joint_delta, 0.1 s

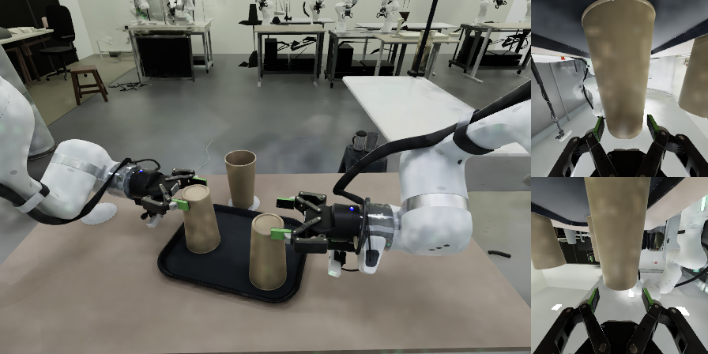R joints 30 -14 -9 -159 114 109 32, 357 -50 183, 16 99 -2, -99 16 0, 87. L joints -9 20 7 -121 -79 78 -37, 465 121 158, -29 -96 -1, 96 -29 0, 87. Camera -85 -31 577, 83 -1 -56, -1 -100 0

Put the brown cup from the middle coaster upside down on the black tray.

R484441490483457515547499 L509484507503511486482499
